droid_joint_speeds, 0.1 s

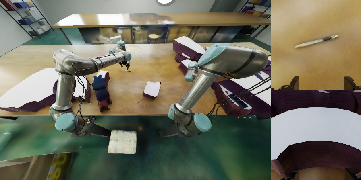R joints 61 -63 118 -166 -122 -125, 514 -765 58, 0 -61 -79, -100 0 0, 80. L joints 54 -47 63 -105 -90 -187, 698 129 116, 0 1 -100, -49 -87 -1, 80. Camera -118 -18 777, 57 1 -82, 0 -100 -1

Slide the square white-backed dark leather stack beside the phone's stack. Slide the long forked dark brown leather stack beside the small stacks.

[-0.03, -0.17, -0.06, 0.29, 0.11, 0.01, 0.09, -0.01, -0.08, 0.03, 0.06, 0.01, 0.12, 0.09]
